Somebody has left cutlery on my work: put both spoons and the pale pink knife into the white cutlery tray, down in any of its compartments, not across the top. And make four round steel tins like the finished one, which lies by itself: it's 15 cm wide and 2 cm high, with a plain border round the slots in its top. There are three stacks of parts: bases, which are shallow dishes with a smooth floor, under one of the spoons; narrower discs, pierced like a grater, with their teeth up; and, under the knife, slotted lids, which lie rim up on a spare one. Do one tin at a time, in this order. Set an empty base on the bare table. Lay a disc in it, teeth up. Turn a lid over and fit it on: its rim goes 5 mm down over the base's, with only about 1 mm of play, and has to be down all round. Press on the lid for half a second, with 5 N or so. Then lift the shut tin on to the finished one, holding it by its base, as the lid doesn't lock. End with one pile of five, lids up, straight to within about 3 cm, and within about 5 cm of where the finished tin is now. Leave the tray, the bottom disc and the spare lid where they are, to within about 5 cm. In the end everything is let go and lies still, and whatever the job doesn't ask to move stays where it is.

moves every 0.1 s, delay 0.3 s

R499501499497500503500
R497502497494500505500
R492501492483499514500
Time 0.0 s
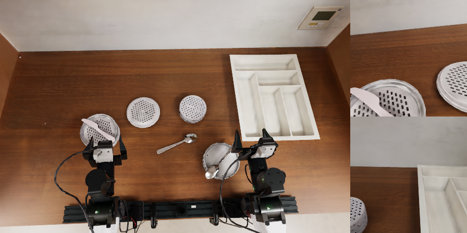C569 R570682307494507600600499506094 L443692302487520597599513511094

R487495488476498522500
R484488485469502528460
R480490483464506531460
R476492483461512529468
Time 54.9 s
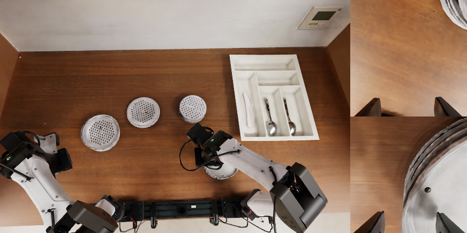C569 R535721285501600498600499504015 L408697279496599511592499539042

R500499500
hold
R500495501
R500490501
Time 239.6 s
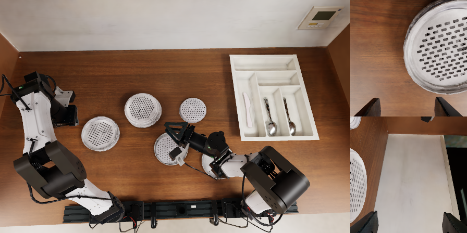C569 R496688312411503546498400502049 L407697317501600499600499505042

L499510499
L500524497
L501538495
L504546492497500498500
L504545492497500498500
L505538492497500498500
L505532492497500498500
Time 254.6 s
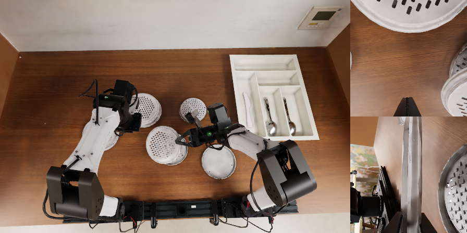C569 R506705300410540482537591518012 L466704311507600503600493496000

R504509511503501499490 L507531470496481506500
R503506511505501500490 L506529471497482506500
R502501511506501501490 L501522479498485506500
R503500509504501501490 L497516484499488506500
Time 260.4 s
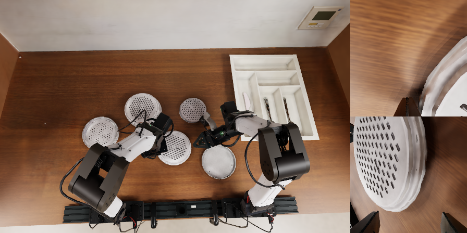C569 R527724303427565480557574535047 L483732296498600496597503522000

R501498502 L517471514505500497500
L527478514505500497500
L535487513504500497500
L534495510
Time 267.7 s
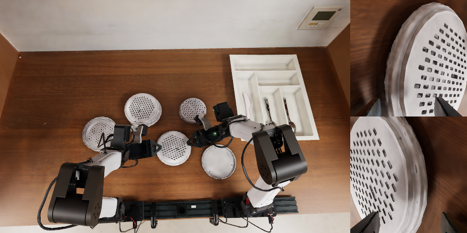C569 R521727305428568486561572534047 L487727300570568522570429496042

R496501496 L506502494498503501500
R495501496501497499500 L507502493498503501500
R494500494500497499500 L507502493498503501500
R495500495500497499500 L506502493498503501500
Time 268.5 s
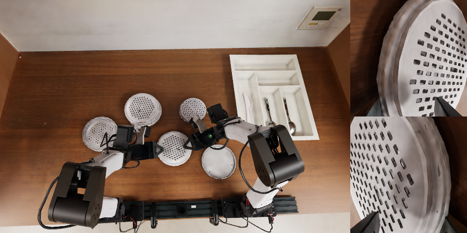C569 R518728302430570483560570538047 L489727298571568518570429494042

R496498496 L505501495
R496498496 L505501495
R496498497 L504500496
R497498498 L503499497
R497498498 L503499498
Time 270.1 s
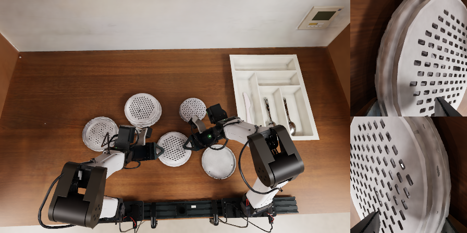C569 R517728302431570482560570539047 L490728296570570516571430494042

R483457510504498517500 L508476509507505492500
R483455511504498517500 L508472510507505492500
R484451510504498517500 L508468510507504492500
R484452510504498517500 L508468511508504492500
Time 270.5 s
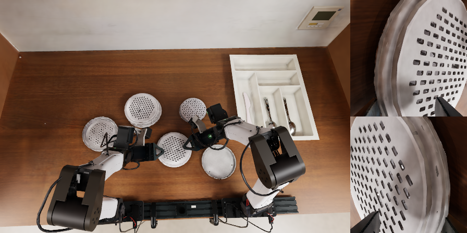C569 R517726301430569482559571538047 L490726295572568515570428494042

R484455510505498516500 L508471511508504493500
R484461508504498516500 L508476511507504493500
R484464507504498515500 L508479510506504493500
R484465507504497515500 L508481510506504493500
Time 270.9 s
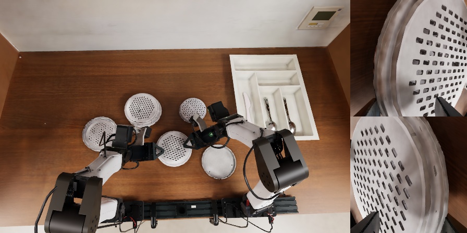C569 R517722302429568482559571538047 L490722295572568515569428493042

R484466507503497515500 L508481510506504493500
R484466507503498515500 L508481510507503493500
R484467507504498515500 L508481510507503493500
R485467506504498515500 L508481510506503493500
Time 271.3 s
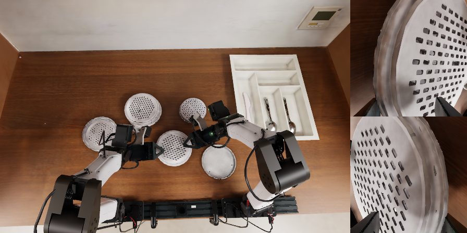C569 R517721302429568482559571538047 L490722295572568514569428493042

R485467506504497515500 L508482510506503493500
R485468506504497515500 L508482510506503493500
R484468506503497515500 L508482510506503493500
R486469503502498514500 L507480511507503493500
R488471500501499514500 L506478513508503494500
R485463502501498514500 L504470516509503494500
R483455504502498513500 L502462519509504494500
R479449510502498513500 L499456523510504494500
R476445516504498512500 L495454527511503494500
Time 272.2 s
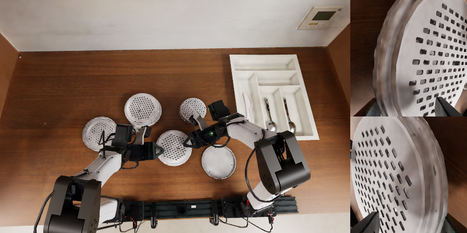C569 R517720302428567483558572538047 L490721295572568514569428493042

R471450519503497511500 L491459530509503495500
R469456521501497510500 L488465531507503495500
R466460524501497510500 L485469534507503494500
R464466524499497509500 L484474534506504494500
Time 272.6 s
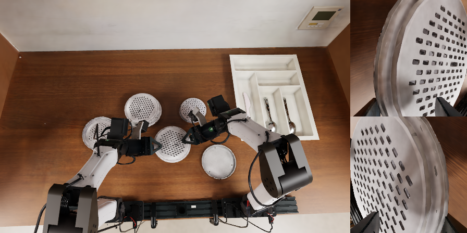C569 R514712306428567482558573538047 L487712300572567514569428493042

R463469523499497509500 L483475534507504494500
R463469524500497509500 L483476535508504494500
R463470523500497509500 L484478534508504494500
R464472522499497508500 L484480534508504494500
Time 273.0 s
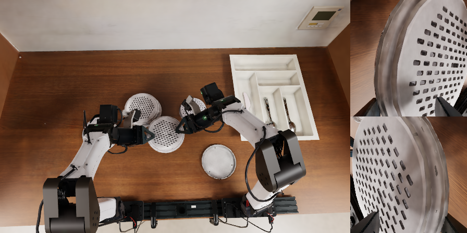C569 R507705315427566483557572539047 L479705309572567514569427494042

R462473522499497508500 L483481534507504494500
R461474523499497508500 L482482536507504494500
R460475523499497509500 L482484537507503494500
R459476523499496508500 L482485537507503494500
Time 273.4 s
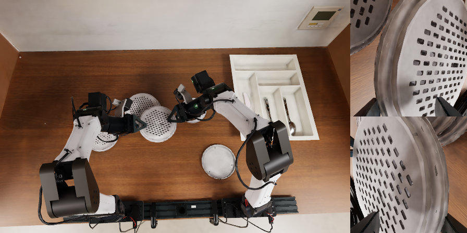C569 R499701324427566483557573539047 L472701318573567515568427494042

R459478522499496508500 L482487536506503494500
R458479521500496508500 L481488536507503494500
R467481511500496508500 L490490526507503494500
R469483508500496508500 L492493524506503494500
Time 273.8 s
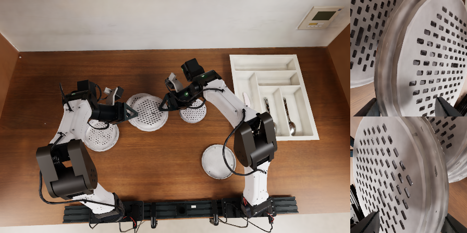C569 R490699335427566483557573538047 L463699328573567515568427493042

R470484507499496508500 L494493522505503494500
R471485505500495508500 L495495520505502494500
R474490501499495508500 L498500516504502494500
R477492499500495508500 L500502514504502494500
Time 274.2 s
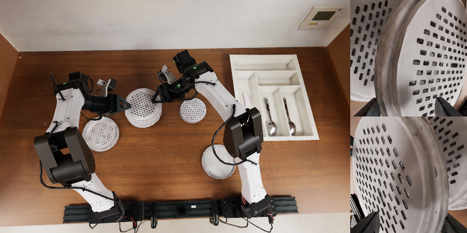C569 R485698342427566483557572538047 L457698336573567516568428491042

R478493498500496508500 L502503513504502495500
R480493494499496508500 L504504508503502494500
R482492492499495508500 L506502504502502494500
R483492490499495508500 L506503503502502494500
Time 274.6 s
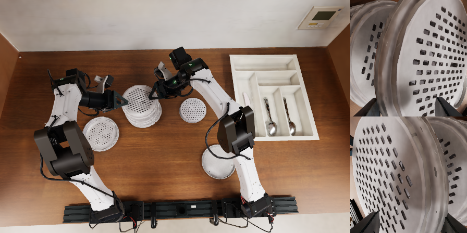C569 R482700345427566483557573538047 L455700339573567516568428490042

R483494489498495507500 L507505502501501494500
R484497487497495507500 L508507500500501494500
R484498486497495507500 L508507499499501493500
R484497486497495507500 L508506498499501493500
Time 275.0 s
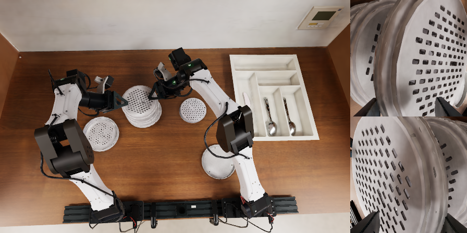C569 R482701345427566483557573538047 L454701339573567516568428490042

R484494486497495507500 L508504499499501493500
R484491487498495507500 L508503500500501494500
R484491487498495507500 L508503500500501494500
R484491487498495507500 L508503500500501494500
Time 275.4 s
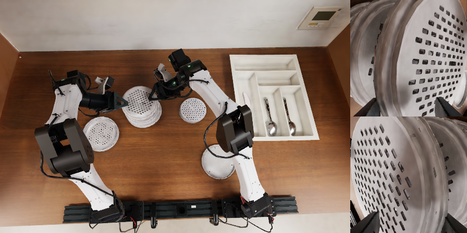C569 R482703345427566483558573538047 L454703339573567515568427490042

R484491487498495507500 L508503500500501494500
R484491487498495507500 L508502500500501494500
R484491487498495507500 L508502500500501494500
R484490487498495507500 L509502500500501493500
R483490487498495508500 L509501500500501493500
R483491487498495508500 L511500501501501492500
R483491486497494508500 L512499501501502492500
R483493486497494507500 L512502501500501492500
R483496486497495507500 L512504502499501492500
R483501487497495507500 L511509502499501492500
R483505487497495506500 L510513502499501493500
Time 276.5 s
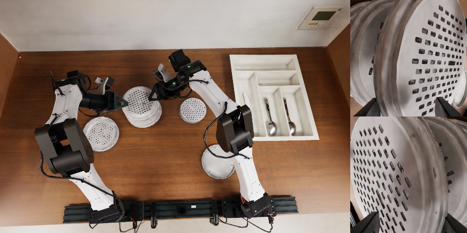C569 R482704345427567482558573537047 L455703338573566515568427490042

R483507486497495506500 L511516501499501493500
R483509486497495507500 L511518500499501493500
R483508485497495507500 L511517499499501493500
R483506485496494507500 L511515498499501493500
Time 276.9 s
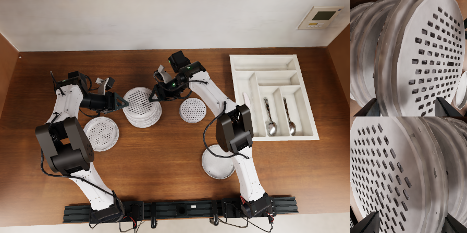C569 R482707345428567483558572538047 L454706339573566515568427490042

R483502485496494507500 L511511499499501493500
R483499486497494507500 L511508499499501493500
R483494486498495508500 L511505499499501493500
R483494486498495508500 L511505499499501493500
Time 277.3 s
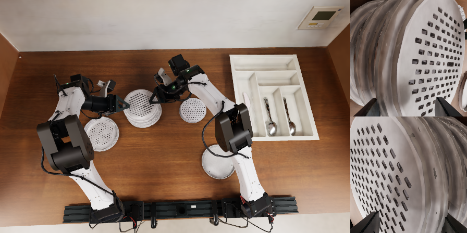C569 R482712345428567482559572537047 L454710339573566515568427490042

R485495487497495506500 L508506499498501494500
R488497488497496505500 L506508498498500496500
R498501496499498502500 L498513497497500500500
R509507504500501498500 L489517495496499503500
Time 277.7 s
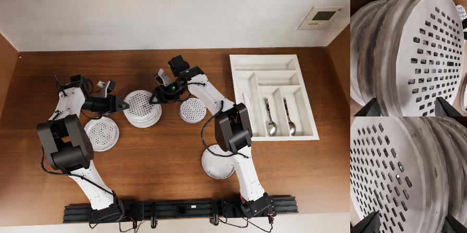C569 R482712345427567483558573537047 L454711339573566516568427490043

R515503506501502498500 L482514498498499505500
R521500509502502498500 L475512500499499506500
R523501508 L476509499499500505500
R523501505501500498500 L476506498500500503500
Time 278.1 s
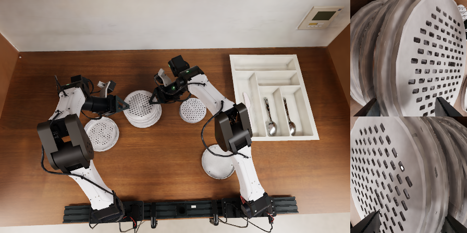C569 R482712345427567483558573537047 L454711339573566515568427490043

R525496507 L477501497
R525489510502501499500 L478497497
R521478513504501501500 L479488499501500502500
R519468513505501502500 L480480500
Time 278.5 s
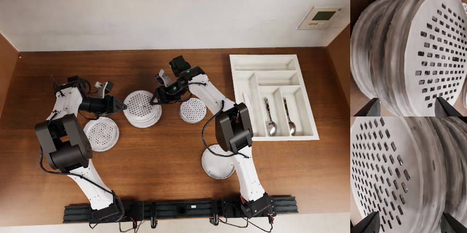C569 R484713343429567480559573536047 L451711338573567515568427491043

R513465514507500503500 L483482501503500502500
R510466514507500504500 L486487502503500502500
R508470514508500504500 L488492502503500502500
R507474514507501504500 L487494503503500503500
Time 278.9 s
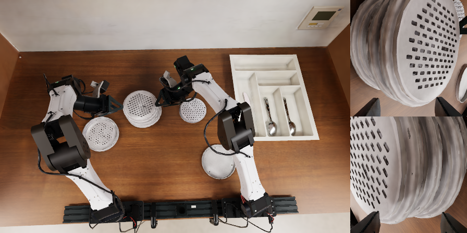C569 R489712342431568477561572533047 L448705337574566513567426492043

R507477514507501504500 L487496503503499503500
R507477514507501504500 L488498502503499503500
R507477514507501504500 L488498502502499503500
R507477514507501504500 L488498502502499503500
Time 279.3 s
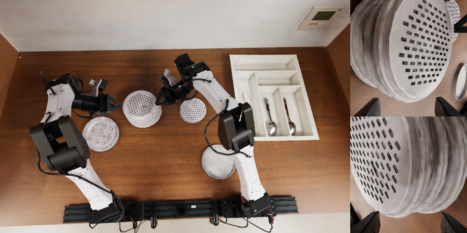C569 R489710343431568477560572534047 L448704337574566513567426491042

R507480511505501503500 L489498502502499503500
R504483506504501503500 L493500500
R500487502503500502500 L496501499
R498493500 L498500500
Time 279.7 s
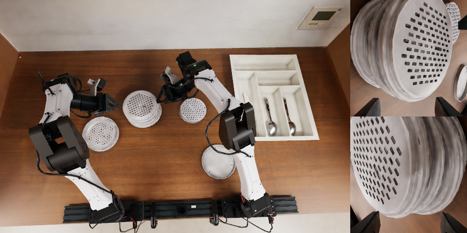C569 R491707345430568480560572535047 L446703337574566515567427491042

hold
R499505499
R499504499
R500504499
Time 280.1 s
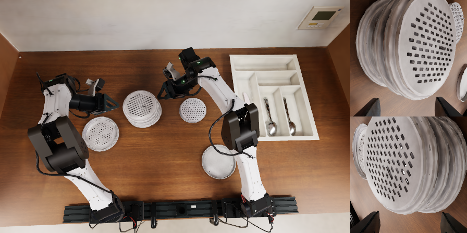C569 R491703346428567482558572538047 L445703337573567515568428490042

R500504499
R500504499
R500504499
R500504499
R500504500
R500504500
R500504500
R500504500
R500504500
R500504500
R500504500
R504504495498501498500
R508505489497502495500
R520505473496504488500
R530497461496507482500
R536485456499509479494
R536481455501510477494
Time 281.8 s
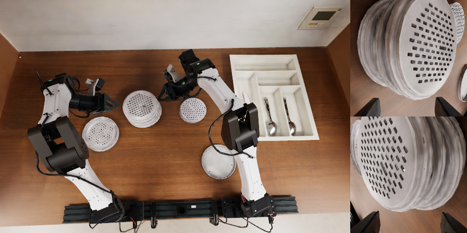C569 R493709342432570478562571533047 L445703337572567515569428490042

R537487451501510475500
R540495448501511473500
R545499444502513471500
R549499443503514469500
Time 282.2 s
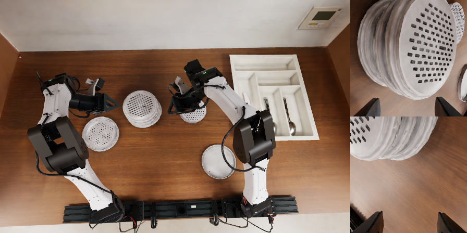C569 R504705327446582480578557526042 L445703337572567515569428490042

R547498448505514471500
R545498454507514473500
R542500459508513476500
R539500463508513478500
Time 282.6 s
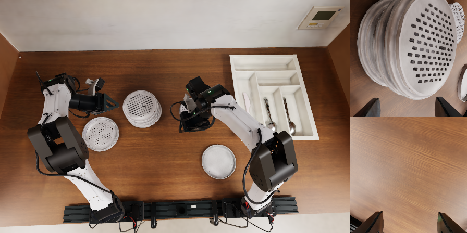C569 R517704307469594484592534518042 L445703337572567515569428490042

R535500468508512480500
R533500471508511482500
R527500480508509486500
R522500487507507489500
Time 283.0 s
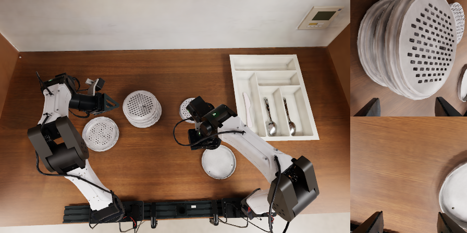C569 R526704293487599491598514511042 L445703337572567515569428490042

R515500495505505492500
R512501497504504494500
R510501498503503495500
R509500497503502496500
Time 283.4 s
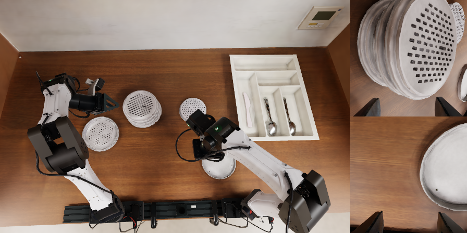C569 R531703288496600495600504506042 L445703337572567515569428490042

R508500497503502496500
R508500497502501497500
R506500498502501497500
R504500499
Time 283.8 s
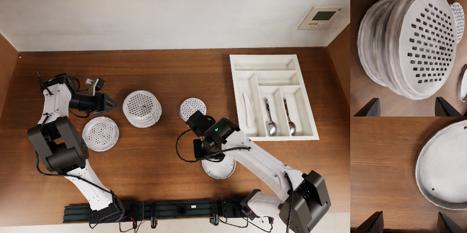C569 R532704288498600497600502505042 L445703337572567515569428490042

R502500500
hold
hold
hold
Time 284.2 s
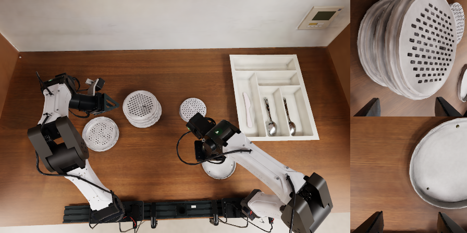C569 R533704287500600498600500504042 L445703337572567515569428490042

hold
R500505499
R500510499
R501523497
R499533499
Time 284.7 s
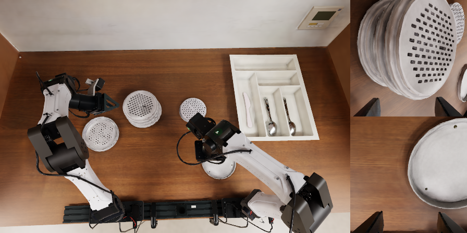C569 R534704287501600498600499504042 L445703337572567515569428490042

R500540498
R501540498
R501538497
R501533497
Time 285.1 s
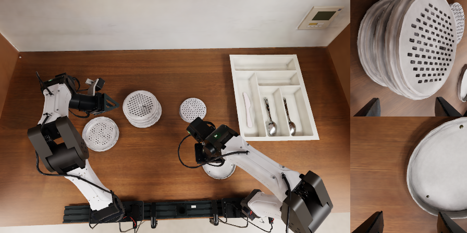C569 R534713287499600500600501504042 L445703337572567515569428490042

R501527498
R501522499
R501519499
R500515500
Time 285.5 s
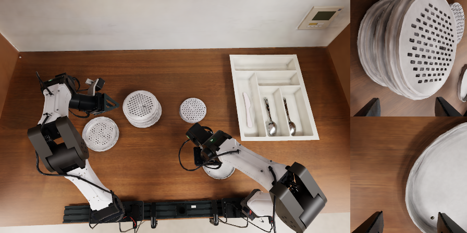C569 R534723286500600499600500504042 L445703337572567515569428490042

R501513499
R500513500
R500514500
R501514499
